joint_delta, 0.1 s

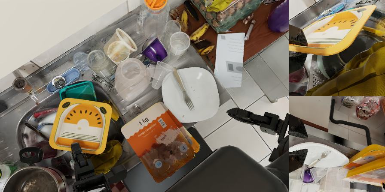R joints 78 -22 -30 -121 80 -34 -21, 120 -300 59, 73 44 -53, 45 28 85, 25. L joints 37 36 -12 -131 -96 16 -39, 354 257 49, 78 3 -63, -56 49 -67, 11. Camera 217 30 970, 15 -11 -98, -57 -82 0

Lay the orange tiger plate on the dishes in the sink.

R500500500500500500500499 L507479491491473519499489
